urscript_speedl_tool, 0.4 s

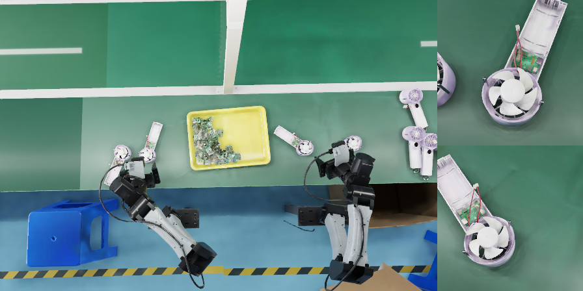R 415 1306 144, -28 73 62, 93 4 38, 91. L -287 1340 102, -6 70 71, 99 -3 11, 91. Camera 1475, 0 99 14, 100 0 0

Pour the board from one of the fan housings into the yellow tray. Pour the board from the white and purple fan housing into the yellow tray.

speedl(in_tool([-0.066, -0.030, 0.060, 0.17, 0.14, -0.17]), a=5) # right
rq_move(21) # right
speedl(in_tool([-0.079, -0.011, 0.045, 0.01, 0.12, -0.02]), a=5) # left
rq_move(21) # left
